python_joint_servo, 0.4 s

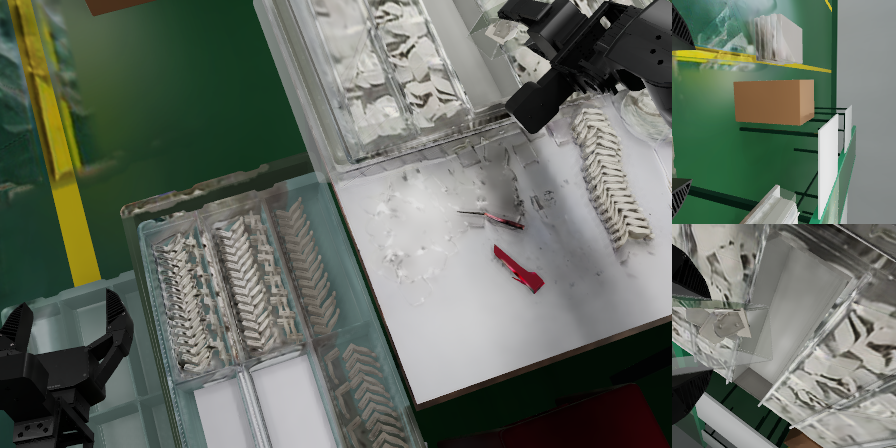R joints 53 -120 -38 -77 10 -8 24, 665 -459 191, 75 0 -66, 54 58 61, 56. L joints 2 7 9 -157 15 77 -3, 474 223 187, 95 -15 -28, -15 -99 2, 94. Camera 136 -1 969, 38 -13 -92, -32 -95 0
right.servo_j([0.918, -2.097, -0.666, -1.344, 0.168, -0.132, 0.414])
right.gripper.move(0.056)
left.servo_j([0.035, 0.129, 0.157, -2.740, 0.269, 1.337, -0.057])
left.gripper.move(0.094)

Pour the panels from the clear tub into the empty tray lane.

right.servo_j([0.873, -2.157, -0.595, -1.354, 0.454, -0.190, 0.305])
right.gripper.move(0.040)
